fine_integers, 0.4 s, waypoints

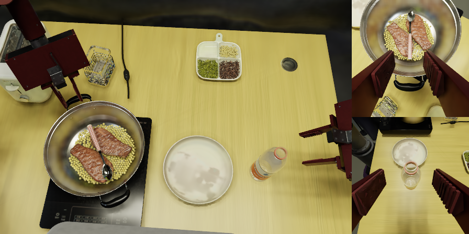R 312 -306 268, 0 67 -74, 100 0 1, 59. L 422 273 224, -43 -26 -87, -52 86 0, 35. Camera 87 -21 903, 41 3 -91, 7 -100 0
31246,-30574,26764,-17858,-17962,-6993,5931,42184,27322,22369,7043,-25335,1912,3472

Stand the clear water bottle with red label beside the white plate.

31314,-31737,27860,-17935,-17941,-7004,5994,42185,27319,22370,7044,-25337,1916,3440
